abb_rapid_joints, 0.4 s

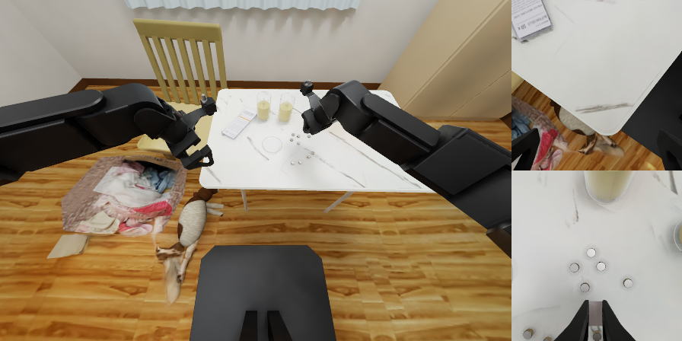R joints -46 33 57 -96 -52 -18 76, 604 -144 71, 34 19 -92, 51 -86 1, 10. L joints 63 -55 -80 118 71 7 -67, 484 171 121, 19 -28 -94, -82 -57 0, 99. Torso joints 120. Base. Camera 218 24 468, 50 0 -87, 0 -100 0
T_ROB_R: MoveAbsJ [-46.1,33.5,56.7,-95.8,-52.0,-18.5,75.6], vmax, fine, tool0;
T_ROB_R: g_MoveTo 10.4;
T_ROB_L: MoveAbsJ [62.7,-54.6,-79.5,118.2,70.9,7.2,-67.0], vmax, fine, tool0;
T_ROB_L: g_MoveTo 98.9;
Set_torso [120.0];
Set_base [0.0,0.0,0.0];

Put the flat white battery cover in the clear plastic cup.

T_ROB_R: MoveAbsJ [-50.2,30.0,63.6,-97.1,-53.2,-23.5,78.5], vmax, fine, tool0;
T_ROB_R: g_MoveTo 7.9;
T_ROB_L: g_MoveTo 99.4;
